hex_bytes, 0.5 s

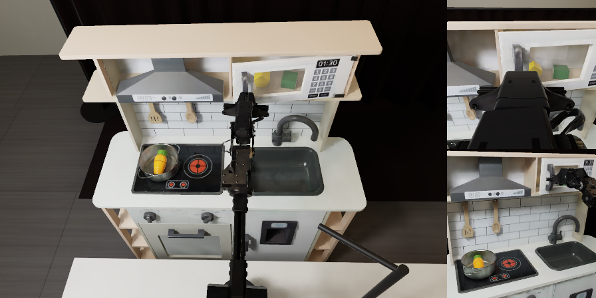R 33 503 537, 10 6 99, 99 0 -10, 6. Camera 831, -3 79 62, 100 4 0

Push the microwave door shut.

8077BA8CF8427E17FBE41
